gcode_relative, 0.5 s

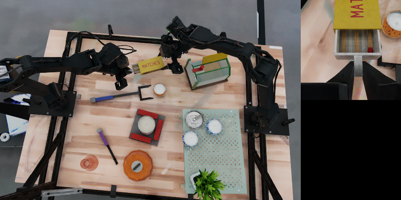R 213 5 104, -21 57 -79, -94 -35 -1, 58. L 157 149 99, 22 -61 -76, -94 -35 1, 9. Camera -200 25 1005, 25 2 -97, 9 -100 1

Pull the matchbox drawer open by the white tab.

T1 G91 G1 X-0.5 Y0.3 Z0.3 A0.2 B0.1 C0.0 S46.0
T2 G91 G1 X-12.5 Y32.9 Z1.2 A0.6 B0.1 C0.6 S0.0
